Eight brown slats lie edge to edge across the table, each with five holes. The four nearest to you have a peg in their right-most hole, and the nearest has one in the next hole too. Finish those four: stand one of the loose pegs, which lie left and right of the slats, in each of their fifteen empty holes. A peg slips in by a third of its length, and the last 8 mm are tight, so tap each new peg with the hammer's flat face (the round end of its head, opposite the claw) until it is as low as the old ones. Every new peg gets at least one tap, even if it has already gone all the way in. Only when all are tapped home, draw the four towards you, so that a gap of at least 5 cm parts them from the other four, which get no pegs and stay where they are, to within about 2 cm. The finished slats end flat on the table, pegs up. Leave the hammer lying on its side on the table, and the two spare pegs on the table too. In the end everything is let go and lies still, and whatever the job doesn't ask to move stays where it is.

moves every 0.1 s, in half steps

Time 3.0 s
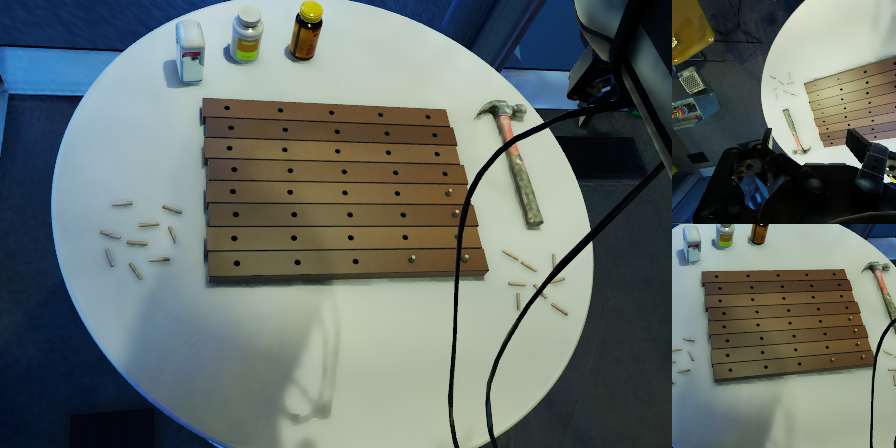C559 R596607344525596509405522524088e550543221

R477520516500494503500e501500507
R416570548501478512500e501498524
R335636585503460520500e502498547
R266694598505448529500e498500568
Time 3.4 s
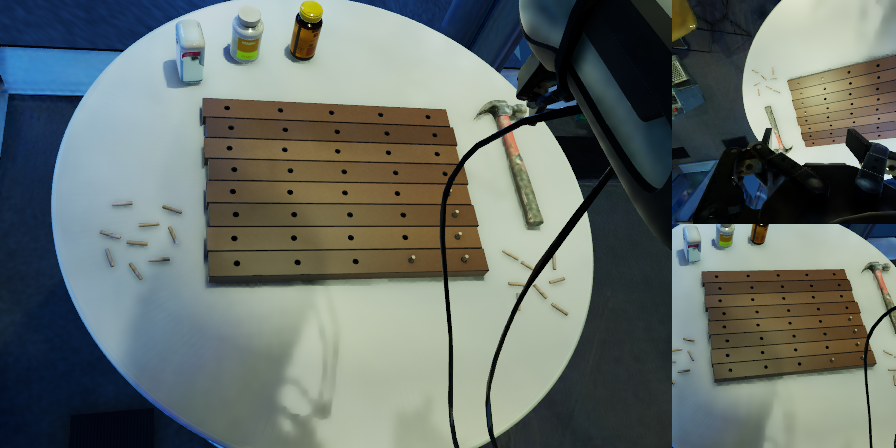C559 R582618351517598513402516513088e550543224

R318656570503460523500e496500557
R317662545503462523500e491502560
R335642526505466522500e490504551
R362616512505472519500e490504539
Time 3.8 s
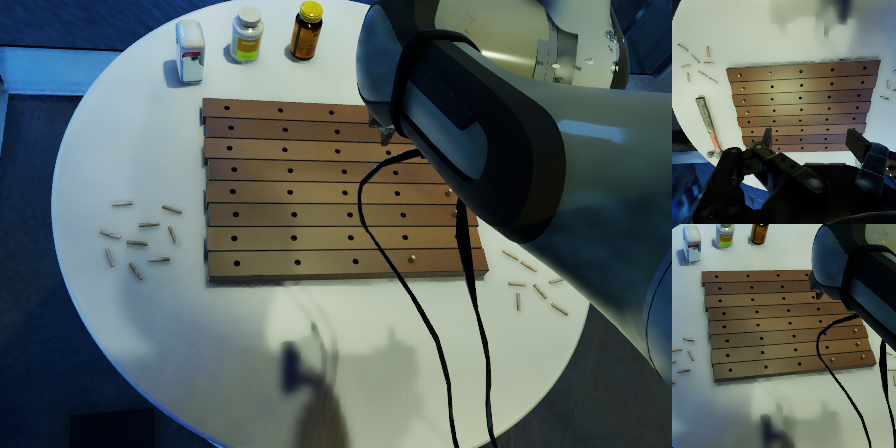C559 R552643359503599515400504493088e549544234

R414572504504482512500e495502522
R463530501505490506500
R492500503504496505500
R502490503
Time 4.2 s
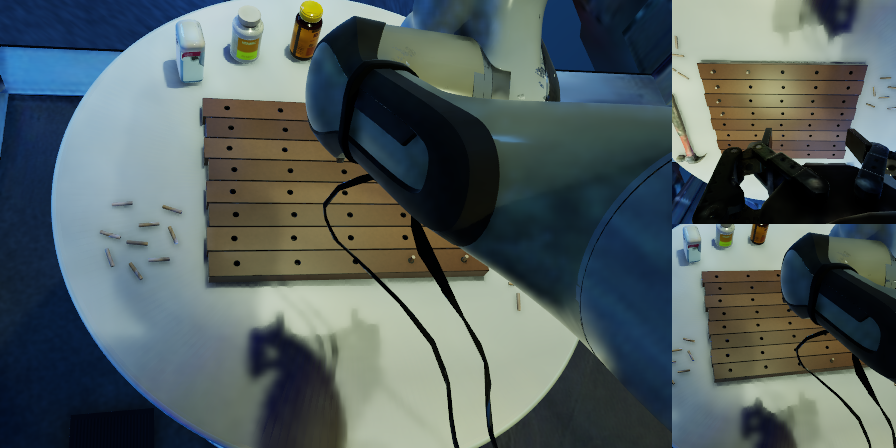C559 R544651359499599515401501488088e548544237

R502490503
R502490503
R501490502
R500492500
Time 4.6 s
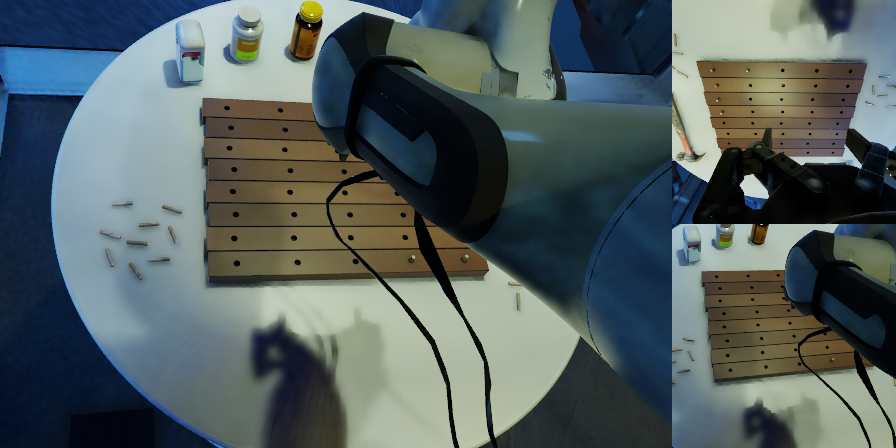C559 R545650359498599516401500488088e548544237

R499494498
hold
hold
R499504498
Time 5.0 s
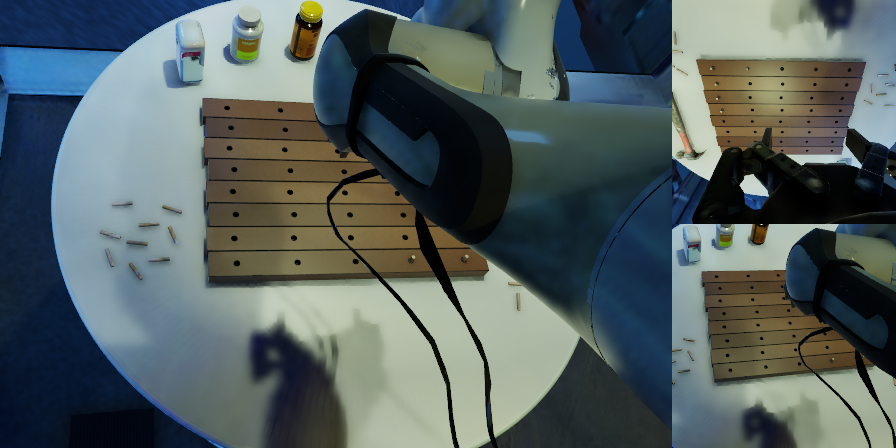C559 R544649359498599517401500488088e548544236

R500504497
R500504497
hold
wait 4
R500500500502500499460
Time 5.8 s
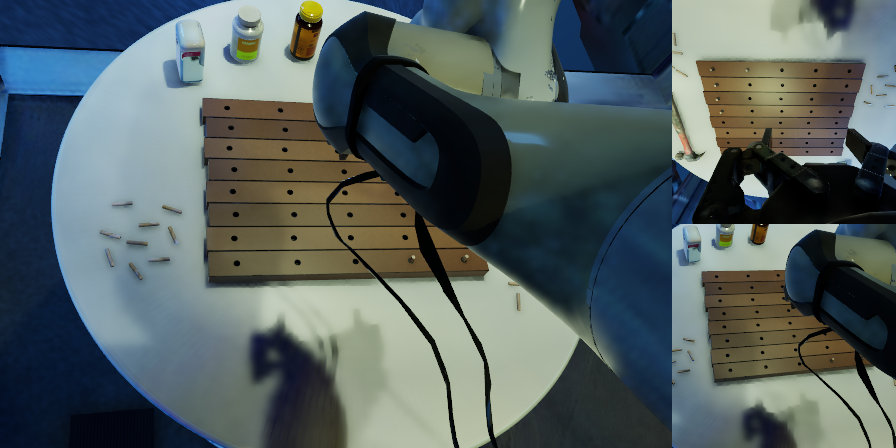C559 R544650359498599517401500488087e548544236

R500500500500500500460
R496502501496506498460
R494504502493512498460
R481514502483526498460
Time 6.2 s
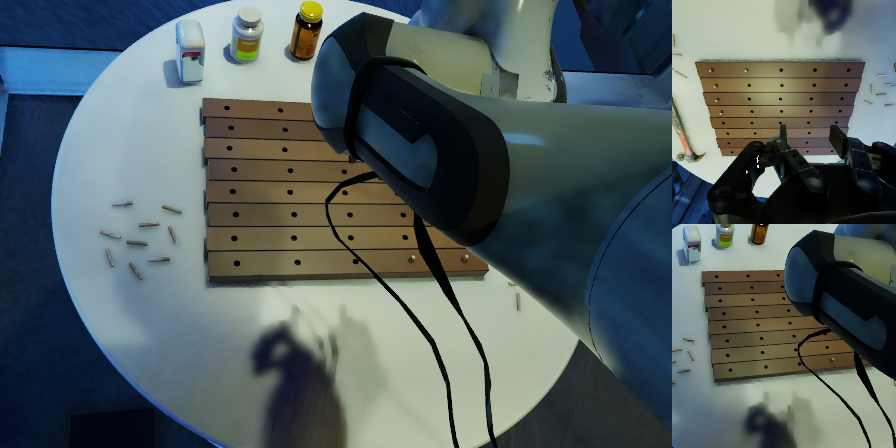C559 R544650359497599516400499490051e548544237

R470524504476536499461
R453536509470542498471
R444544516466544496481
R438552518465546497491
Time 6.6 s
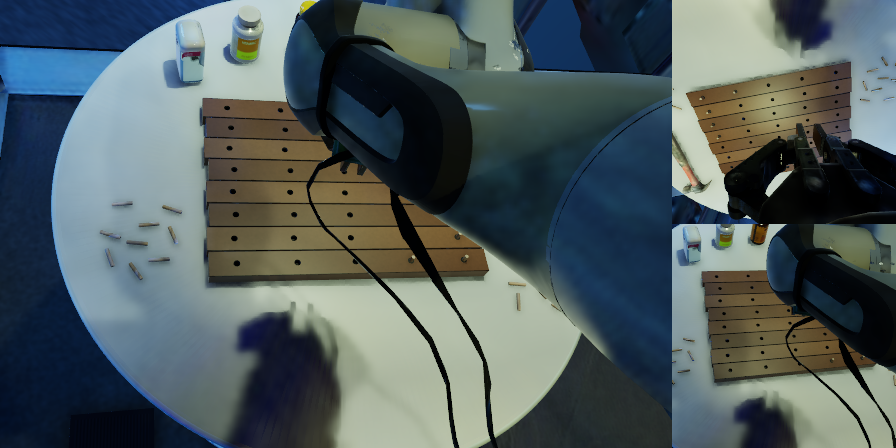C559 R537654357498600505401497510017e547545243

R436554522464548500500
R436554522464548503500
R433554522464550506500
R432552520465550507500
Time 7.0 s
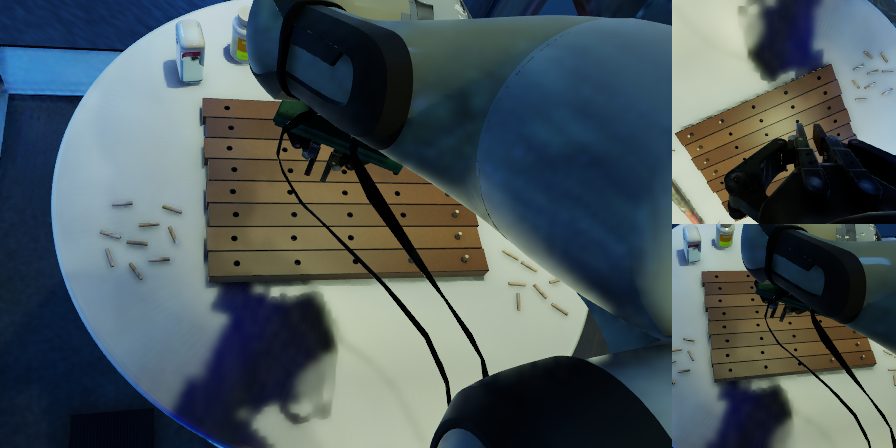C559 R527662359495599491406498533017e545549255

R431552519465550510500
R428552519466548512500
R428552516467548513500
R428552516468548515500
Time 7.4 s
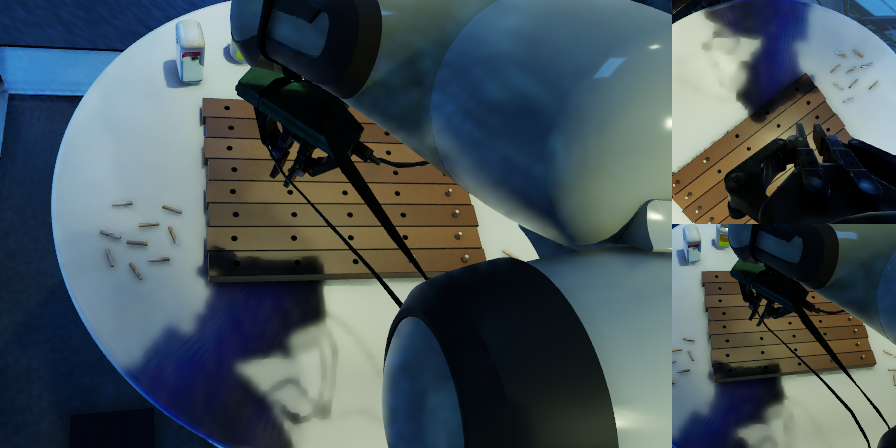C559 R517669360484597480416497554017e543554265

R427552514467548516500
R426550513468548518500
R426550513469548519500
R426548510471548521500
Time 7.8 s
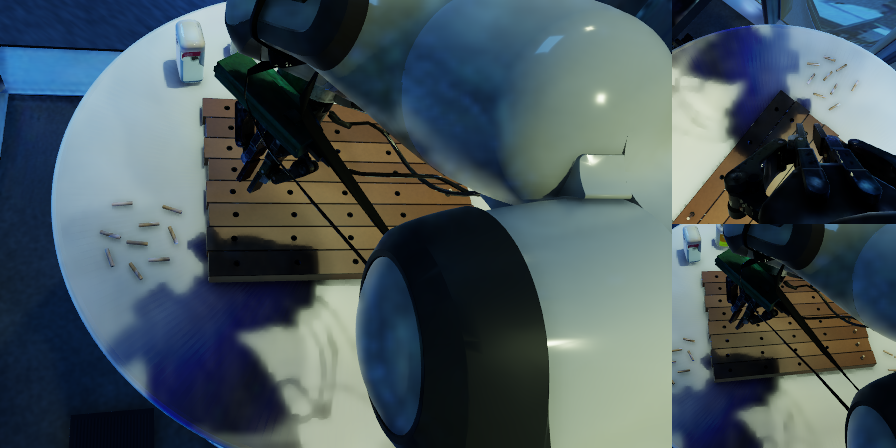C559 R507677361469592475431497573017e542559273

R427548511472546522500
R429552513473548524500
R428556516477548526500
R431566516481546525500
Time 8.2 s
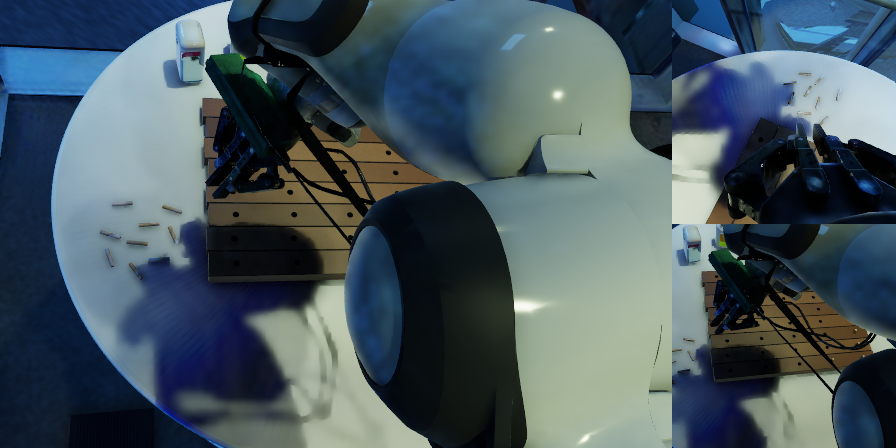C559 R497684362452584474450498586017e542563279

R433574515483546524500
R451562508485534517500
R455562505487530516500
R461558505488528514500
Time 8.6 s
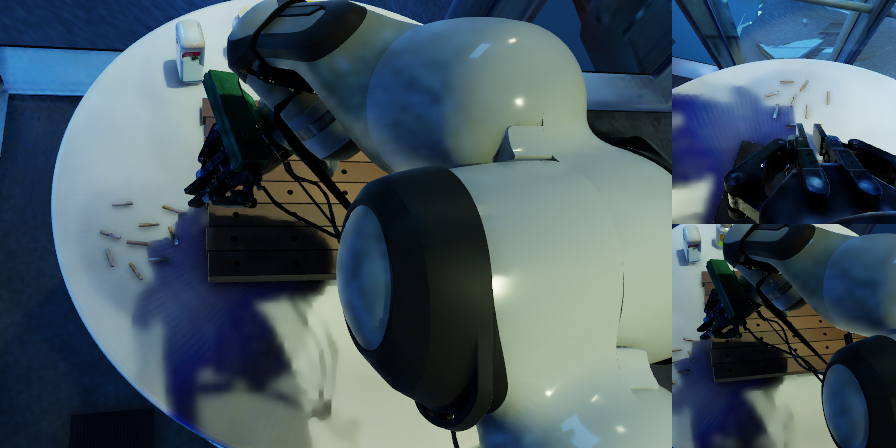C559 R489694363441578480466498594017e542568284

R462556504490526516500
R467552503491520515500
R471546502494516512500
R477538503496512511500
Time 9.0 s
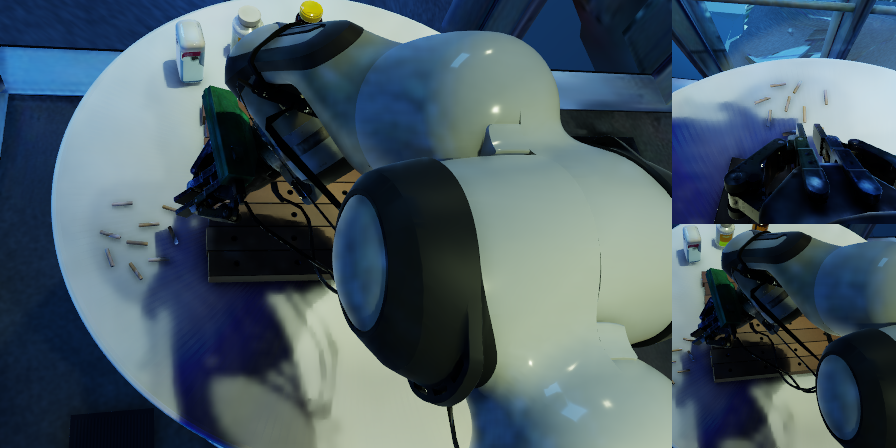C559 R486701364435574484476500597017e542572287

R478530502496510511500
R481520502496508508500
R484518502496506508500
R484516502498504507500
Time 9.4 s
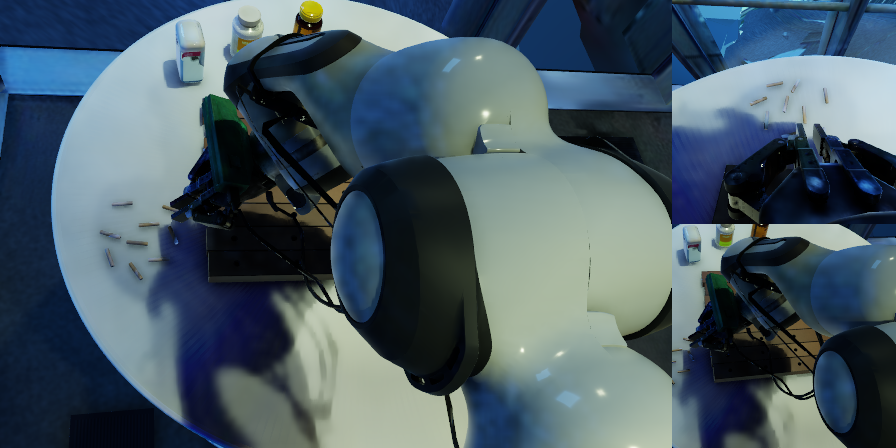C559 R485705364433573486479500598017e542574289

R484518502498504507500
R485518504498504507500
R487516503498504507500
R488514504498502507500
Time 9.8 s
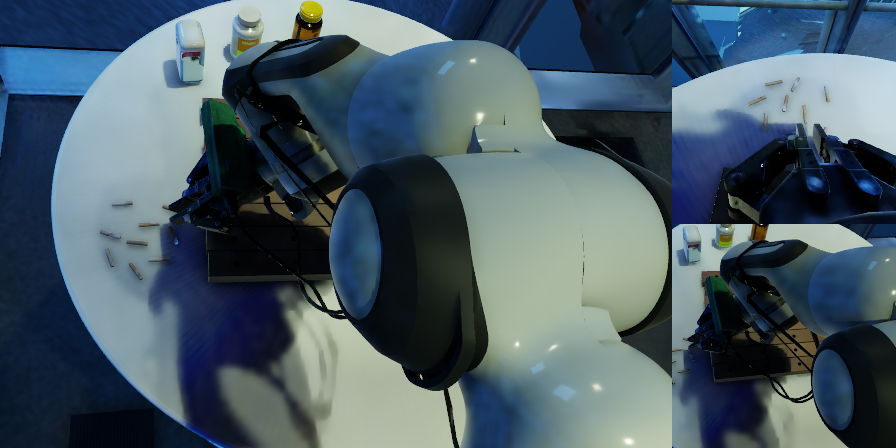C559 R484707363433573486480500598017e542575290

R488510504498502507500
R488506504498502507500
R487504506498502507500
R488502507499502506500
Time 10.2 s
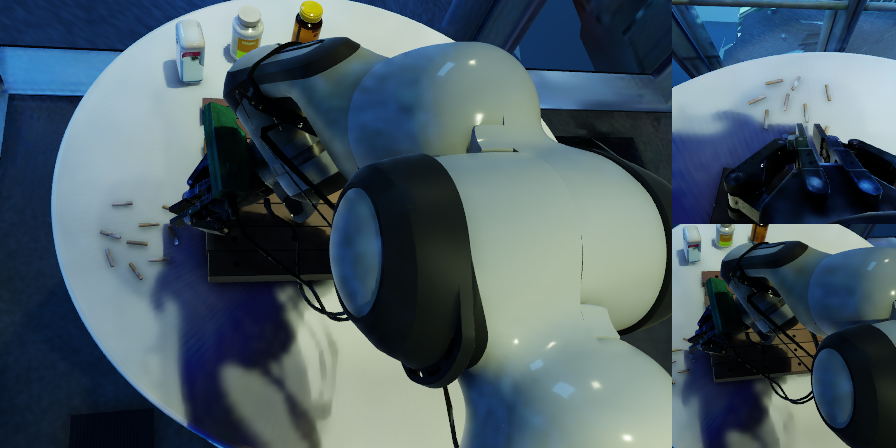C559 R484708363432572486480500598017e543575290

R488502507499502506500
R489502506
R494502505
R497502505
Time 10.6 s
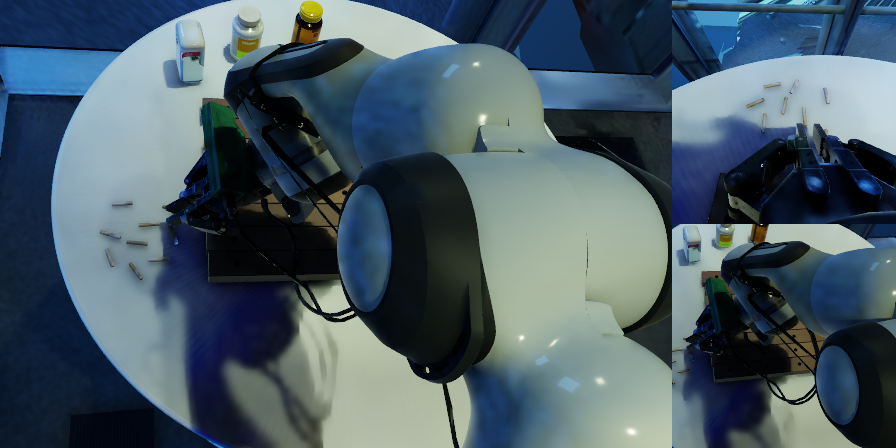C559 R483708364431571487481500598017e544576291

hold
hold
hold
hold
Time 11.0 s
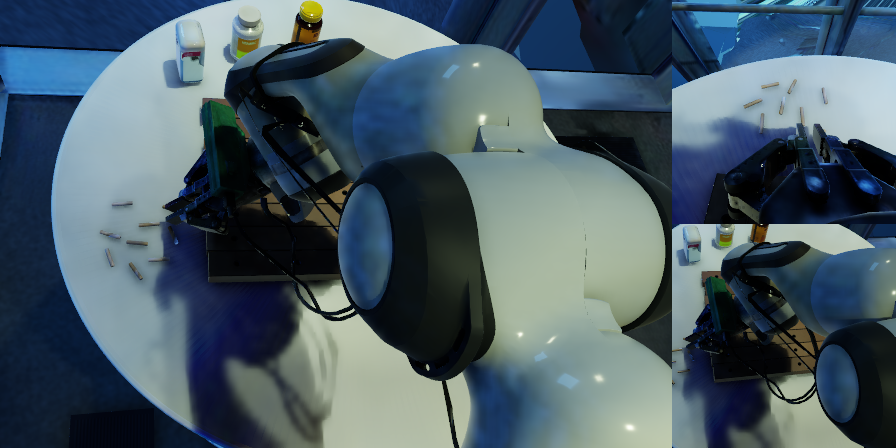C559 R482708364430570487481500598017e544576292

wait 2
R486502496500496500500
R474506493500492500500
R474508493499492498500
R472512494499492498500
R478516495499492498500
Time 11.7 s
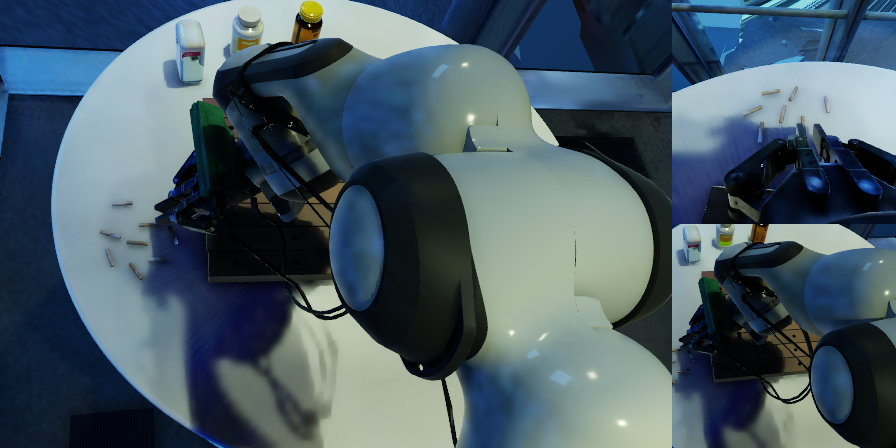C559 R478708364430570485479499598017e543577292

R482516496499494498500
R488518497499494498500
R492520496499494496500
R496518498499494496500
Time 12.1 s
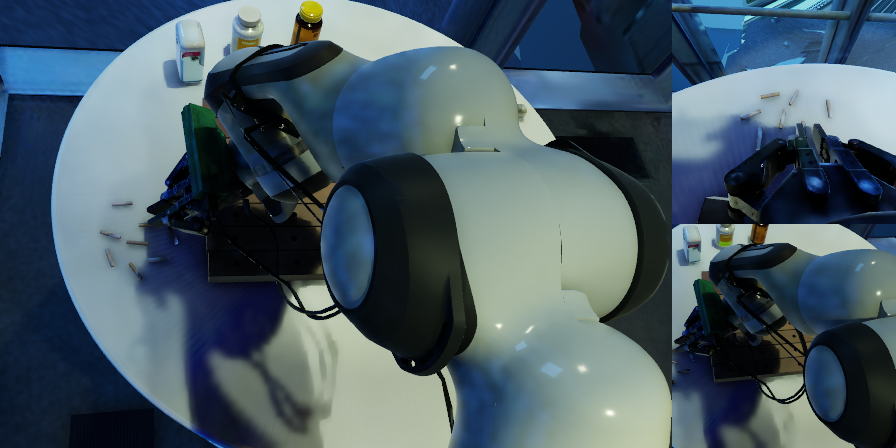C559 R476710363430569484478500598017e542579293

R499518498499496496500
R502516499
R504516499
R504514499
